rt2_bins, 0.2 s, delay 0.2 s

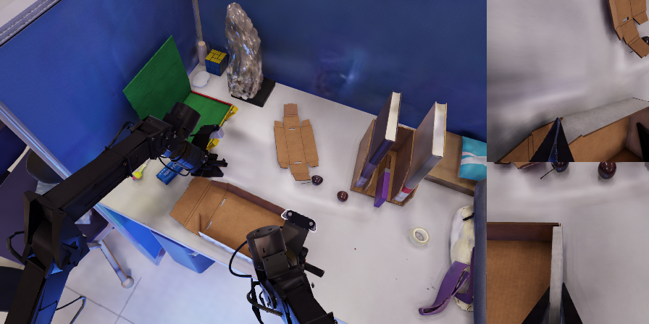R 397 -130 30, 65 -15 -74, -22 -98 0, 9. L 524 78 44, 17 -56 -81, -17 -83 54, 0. Camera 166 -77 747, 50 13 -86, 24 -97 0

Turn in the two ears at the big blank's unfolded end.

0 128 128 128 128 128 128 255 114 124 129 127 128 129 255
